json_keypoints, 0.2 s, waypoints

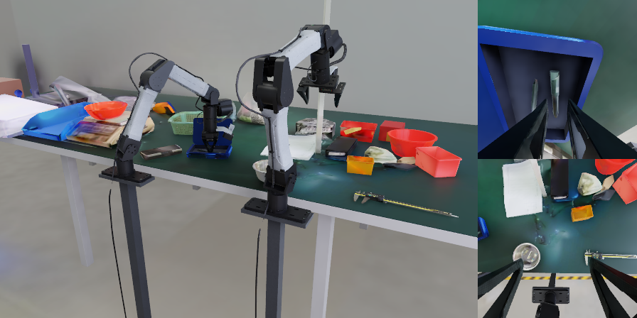R 273 -352 299, 45 3 -89, 2 -100 -2, 98. L 333 136 33, -1 1 -100, -89 -45 1, 31. Camera -938 -675 559, 83 44 -36, 46 -89 -1
{"right": {"points": [219.9, -354.8, 406.3, 272.4, -292.6, 300.2, 274.4, -410.7, 297.7]}, "left": {"points": [334.9, 134.7, 152.8, 310.7, 124.0, 33.0, 356.1, 147.1, 32.6]}}

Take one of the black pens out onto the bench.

{"right": {"points": [219.9, -354.8, 406.5, 272.4, -292.5, 300.4, 274.5, -410.7, 297.9]}, "left": {"points": [336.3, 137.0, 143.6, 312.1, 126.6, 23.9, 356.3, 149.8, 23.3]}}
